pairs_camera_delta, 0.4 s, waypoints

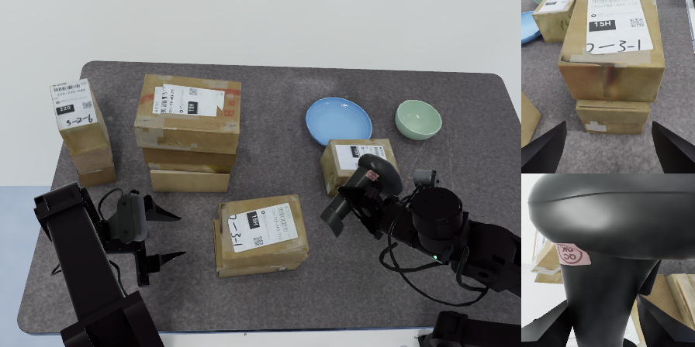R 157 45 732, -64 -34 69, 47 53 70, 48. L -157 117 760, 75 9 66, 21 91 -36, 64. Camera 911, 11 -54 -84

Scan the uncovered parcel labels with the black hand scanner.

R: position x=+112 y=-11 z=+68 rotation rx=-18.4 ry=+19.6 rz=+10.8 grip=-45 | L: position x=+0 y=+0 z=+0 rotation rx=+0.1 ry=+0.0 rz=+0.1 grip=+1
